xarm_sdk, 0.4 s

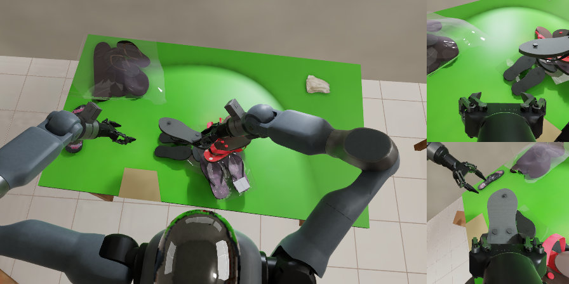R 443 61 189, -3 72 -69, 81 -39 -43, 64. L 459 337 165, 30 -39 -87, -62 -77 13, 91. Camera 45 -17 1257, 34 1 -94, 7 -100 1
right.set_servo_cartesian([443.4, 61.0, 189.2, -147.9, -35.2, 44.6])
right.set_gripper_position(523)
left.set_servo_cartesian([458.8, 337.0, 165.3, 171.7, -28.3, -34.8])
left.set_gripper_position(750)

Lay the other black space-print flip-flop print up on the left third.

right.set_servo_cartesian([461.7, 67.6, 201.7, -123.9, -34.1, 18.6])
right.set_gripper_position(184)
left.set_servo_cartesian([465.3, 289.2, 185.2, 146.6, -33.0, -12.4])
left.set_gripper_position(752)
